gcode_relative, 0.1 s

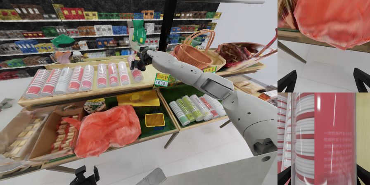R 793 -265 515, 68 21 -70, -11 -92 -38, 76. L 376 294 130, 78 6 -62, -2 -99 -12, 89. Base. Head -28 42. Camera 177 27 858, 65 -35 -67, -47 -88 0

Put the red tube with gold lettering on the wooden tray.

T1 G91 G1 X12.3 Y-7.6 Z-10.6 A-0.5 B0.7 C-1.3 S65.9
